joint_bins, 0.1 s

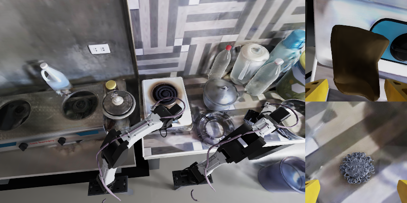R joints -64 110 81 -25 -18 -23, 263 -651 122, 53 -37 -76, -58 -81 -1, 85. L joints -56 115 100 -69 -19 -68, 275 -76 130, 33 11 -94, 24 -97 -2, 62. Camera -93 -29 978, 53 -2 -85, -9 -100 -3

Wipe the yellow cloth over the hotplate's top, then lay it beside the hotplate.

128 128 128 128 128 128 234 123 127 125 129 127 128 139
